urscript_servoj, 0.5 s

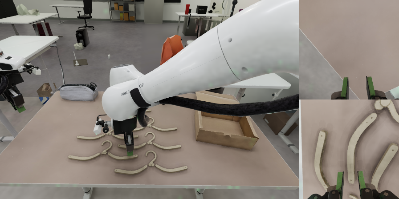R joints 52 17 3 -113 10 119 -51, 284 69 42, -26 -5 -96, 94 22 -26, 20. L joints -25 -37 34 -144 22 111 29, 374 506 182, 0 0 -100, -51 -86 0, 29. Camera -75 4 577, 80 -2 -60, 0 -100 3
servoj([0.9043, 0.3043, 0.0587, -1.9715, 0.1809, 2.0816, -0.8933]) # right
rq_move(192) # right
servoj([-0.4337, -0.6543, 0.5961, -2.5139, 0.3828, 1.9426, 0.5065]) # left
rq_move(164) # left

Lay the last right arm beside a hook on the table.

servoj([0.9151, 0.1884, -0.0109, -1.8601, 0.1655, 1.9503, -0.2534]) # right
rq_move(5) # right
rq_move(165) # left
